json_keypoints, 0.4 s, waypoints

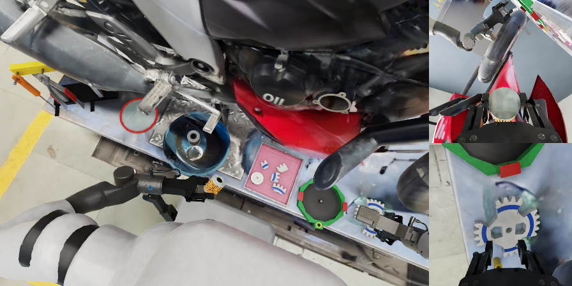R 307 -430 61, 24 0 -97, 97 -1 24, 38. L 195 86 141, 29 -96 7, 75 18 -64, 43. Camera 106 39 904, 28 12 -95, 38 -92 0
{"right": {"points": [277.2, -429.7, 177.6, 278.6, -429.6, 54.2, 334.4, -430.1, 68.3]}, "left": {"points": [160.9, 201.1, 133.3, 218.6, 92.0, 121.3, 171.7, 80.8, 161.2]}}

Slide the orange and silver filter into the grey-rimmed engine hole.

{"right": {"points": [283.3, -430.3, 173.9, 286.0, -430.4, 50.9, 338.4, -430.9, 63.9]}, "left": {"points": [160.9, 201.1, 133.3, 202.7, 88.2, 135.0, 187.7, 84.6, 147.8]}}
